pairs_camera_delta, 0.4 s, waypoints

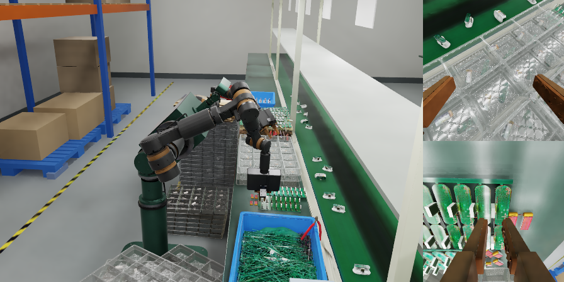R 226 255 1686, 2 84 53, -99 -4 9, 12. L 352 -39 2129, 53 83 -18, -66 26 -71, 72. Base. Camera 865, 0 -94 -34

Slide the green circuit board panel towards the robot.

R: position x=+1 y=+20 z=+4 rotation rx=+0.0 ry=+0.8 rz=+0.2 grip=-1 | L: rotation rx=-0.1 ry=+0.0 rz=+0.0 | base forward=+0 left=+0 turn_left=+0.0
